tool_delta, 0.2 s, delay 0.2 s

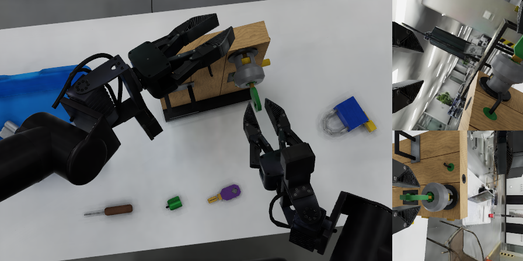R 121 900 241, -24 39 89, 97 0 26, 28. L 41 770 348, 83 4 56, -52 45 73, 43. Camera 1178, 0 98 22, 100 0 0

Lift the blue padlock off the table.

R482520479502493499510 L527495490499498492501
